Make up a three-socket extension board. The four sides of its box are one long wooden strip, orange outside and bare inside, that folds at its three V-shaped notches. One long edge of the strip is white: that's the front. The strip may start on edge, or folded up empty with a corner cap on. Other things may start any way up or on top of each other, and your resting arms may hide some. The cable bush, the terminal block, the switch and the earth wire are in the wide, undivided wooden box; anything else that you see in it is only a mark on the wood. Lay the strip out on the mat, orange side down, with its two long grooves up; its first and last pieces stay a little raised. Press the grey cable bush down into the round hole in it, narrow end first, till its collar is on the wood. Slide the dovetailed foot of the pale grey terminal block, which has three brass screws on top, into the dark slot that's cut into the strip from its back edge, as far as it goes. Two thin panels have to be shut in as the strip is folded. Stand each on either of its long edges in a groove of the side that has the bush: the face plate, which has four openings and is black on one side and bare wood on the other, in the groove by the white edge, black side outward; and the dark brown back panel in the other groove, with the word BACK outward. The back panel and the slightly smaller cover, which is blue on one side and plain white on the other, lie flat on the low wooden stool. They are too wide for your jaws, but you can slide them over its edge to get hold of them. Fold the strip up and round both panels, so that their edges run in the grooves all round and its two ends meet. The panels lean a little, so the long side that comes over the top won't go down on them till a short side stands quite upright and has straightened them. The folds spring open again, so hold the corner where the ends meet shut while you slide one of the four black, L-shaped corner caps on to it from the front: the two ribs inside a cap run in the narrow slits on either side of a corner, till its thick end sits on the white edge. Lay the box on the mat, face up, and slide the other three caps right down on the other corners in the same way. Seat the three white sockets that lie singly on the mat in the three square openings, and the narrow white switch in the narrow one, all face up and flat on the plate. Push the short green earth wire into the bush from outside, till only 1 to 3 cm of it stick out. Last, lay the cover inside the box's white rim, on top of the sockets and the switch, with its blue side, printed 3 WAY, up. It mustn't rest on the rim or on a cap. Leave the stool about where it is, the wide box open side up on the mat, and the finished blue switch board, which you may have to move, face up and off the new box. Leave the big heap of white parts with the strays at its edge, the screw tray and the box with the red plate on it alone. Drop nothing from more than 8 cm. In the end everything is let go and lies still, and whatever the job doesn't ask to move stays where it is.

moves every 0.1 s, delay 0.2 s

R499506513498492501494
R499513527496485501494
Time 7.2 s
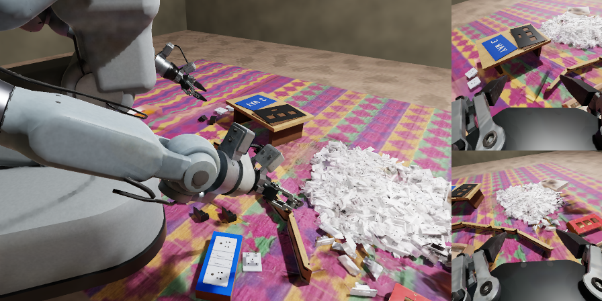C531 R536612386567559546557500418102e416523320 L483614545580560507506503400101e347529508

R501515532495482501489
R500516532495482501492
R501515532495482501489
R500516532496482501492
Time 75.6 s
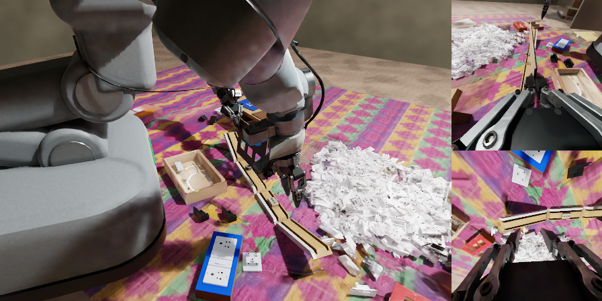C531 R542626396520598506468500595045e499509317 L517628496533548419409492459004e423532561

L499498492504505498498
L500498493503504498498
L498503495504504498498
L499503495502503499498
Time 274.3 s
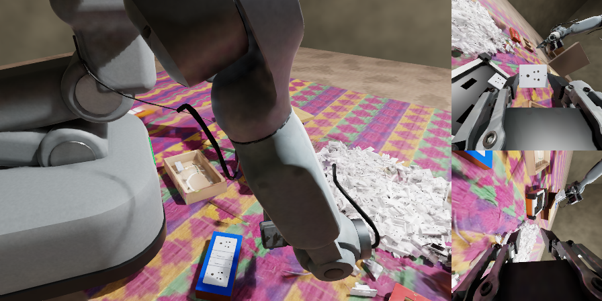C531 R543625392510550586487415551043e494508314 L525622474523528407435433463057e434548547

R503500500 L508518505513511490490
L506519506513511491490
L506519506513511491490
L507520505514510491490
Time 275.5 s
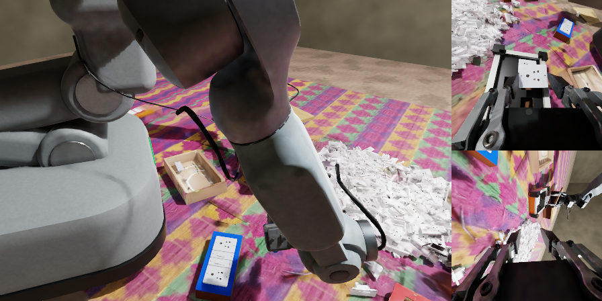C531 R545625391511551585486416552043e494508314 L532643480506567426406479474057e453543544

L499510500
L500509501502501499490
L499509502502502498490
L498508501
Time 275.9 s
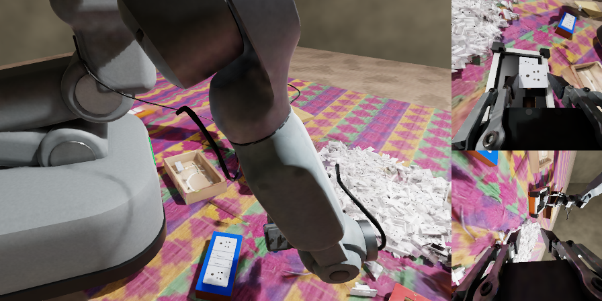C531 R545625391511551585486416552043e494508314 L533646480505568427405481476057e454544543

L499506500
L499503500
L498502500
L498501500
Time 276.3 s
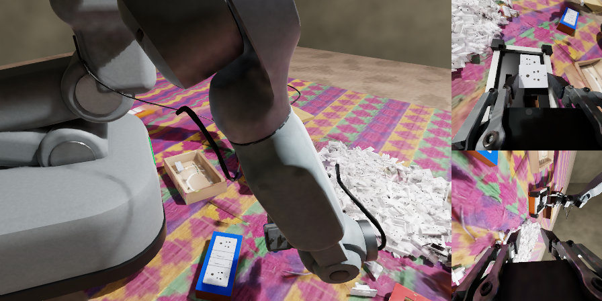C531 R545625391511551585486416552043e494508314 L533648480505569428404483477057e455544542

L498501500
L498501500
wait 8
L500503500
L500506500
L499508500
L499509500
L499506500
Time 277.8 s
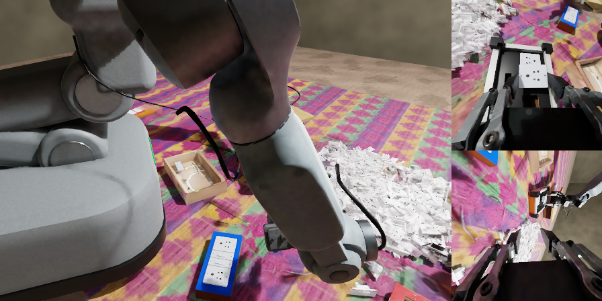C531 R545625391511551585486416552043e494508314 L533649480505569428404483477057e455545542

L499503499
L500501501
L499501502
L499501502
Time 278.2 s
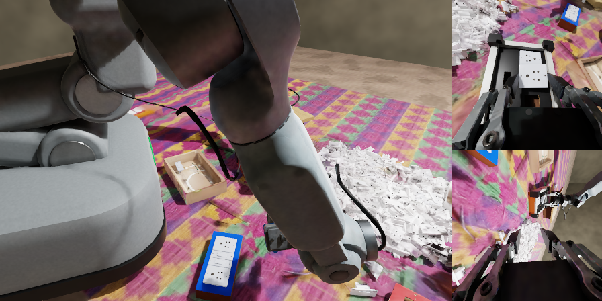C531 R545625391511551585486416552043e494508314 L532651481505569428404483477057e456545540

L499500502
L500500502
L502500501
L503500500
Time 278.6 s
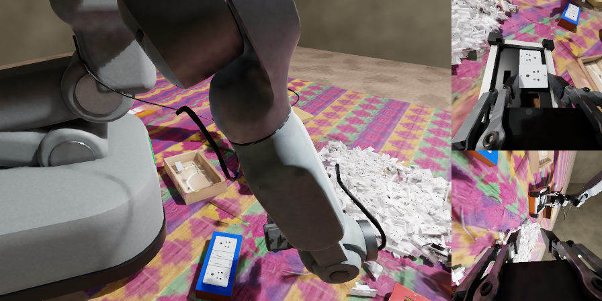C531 R545625391511551585486416552043e494508314 L532651481505569428404483477057e456545540

L504500500
L502501499502501499490
L501503499504500498490
L500503498504500498490
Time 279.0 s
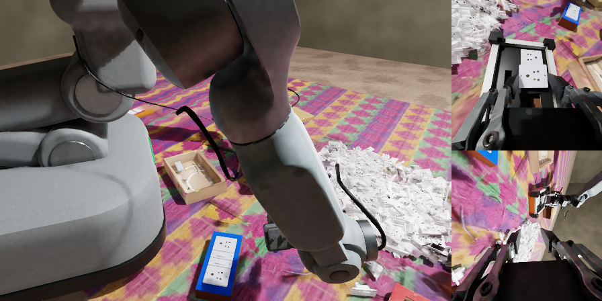C531 R545625391511551585486416552043e494508314 L533652482505570429404484477057e456545540

L499503498503500498490
L499504498506500496490
L499505497509500494490
L498505496510501494490
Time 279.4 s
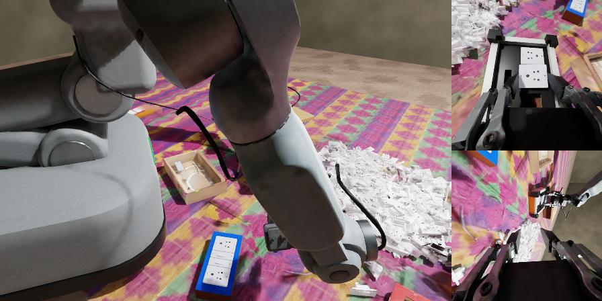C531 R545625391511551585486416552043e494508314 L533654481508575434403490476057e454545542

L498504496510501494490
L499503496506500496490
L498502496
L499502499
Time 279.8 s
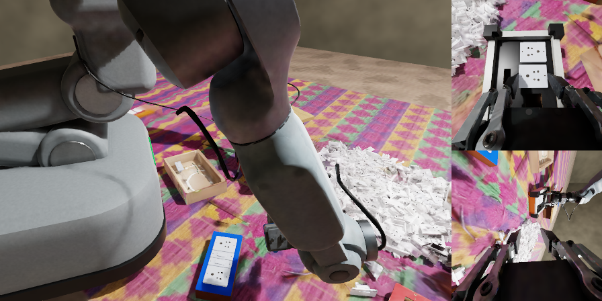C531 R545625391511551585486416552043e494508314 L533656481514582444403500476057e450544545

hold
hold
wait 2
L499501500500500501514
L499501500500500501509
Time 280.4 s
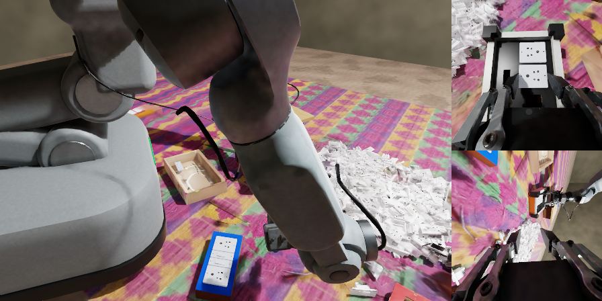C531 R545625391511551585486416552043e494508314 L533656480515582444403501476057e449544545

L499501500500500500507
hold
hold
hold
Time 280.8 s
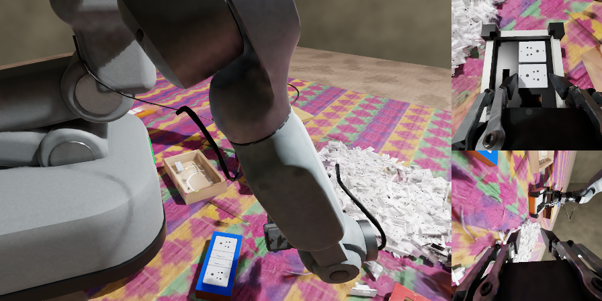C531 R545625391511551585486416552043e494508314 L532656480514582444403500476065e449544546

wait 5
L500494504
L499489507
L498474515
L498460520
L498452525500496500500
L496450524500494500500
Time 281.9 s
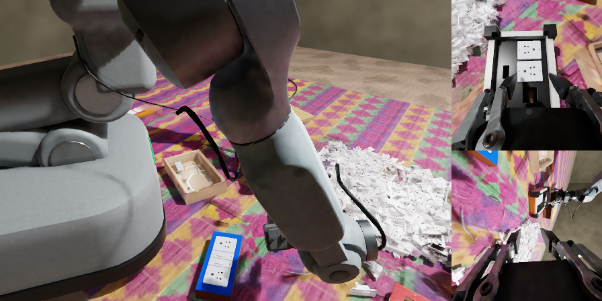C531 R545625391511551585486416552043e494508314 L530650485514582445403500476065e446540550

L493464525499492500500
L493479527499490500500
L490488531500489501500e471492510
L495493518500493501500e482497504
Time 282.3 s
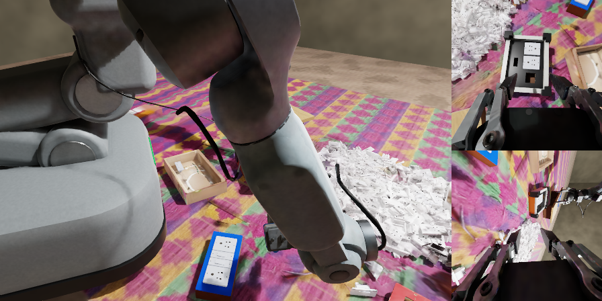C531 R545625391511551585486416552043e494508314 L528635497519582446406499466065e436532560

L496495518500492501500
L493496525500489501500
L491498534501487501500
L491498531500487501500
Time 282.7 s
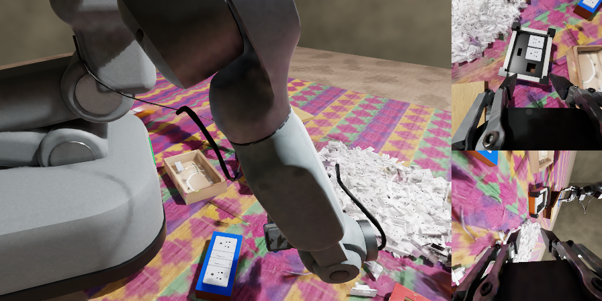C531 R545625391511551585486416552043e494508314 L524632509526583450413498451065e426528563

L490498531500487502500
L491499531500488502500
L492499531500488501500
L491500533500487501500
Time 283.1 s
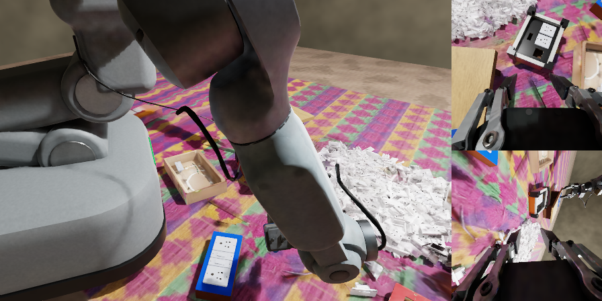C531 R545625391511551585486416552043e494508314 L520632523532584456423496436065e417524566

L490500532501488502500e481494501
L491499531501488502500e482495500
L492498532500487501500
L491499532500487501500
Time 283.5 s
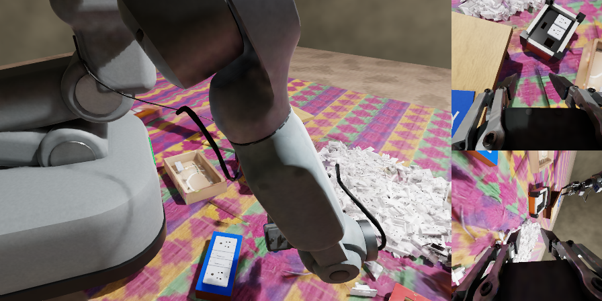C531 R545625391511551585486416552043e494508314 L517632534537585462434495425065e411521567

L491500533500487501505
L490500534500487502505
L490500534501488502500
L491500534501487501500
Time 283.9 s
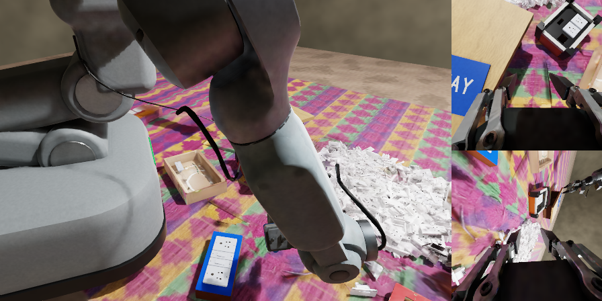C531 R545625391511551585486416552043e494508314 L513632547542585469449494414068e405517568

L490500535500486502500
L489501533500488502500
L491500534501488501500
L490500535501487501500
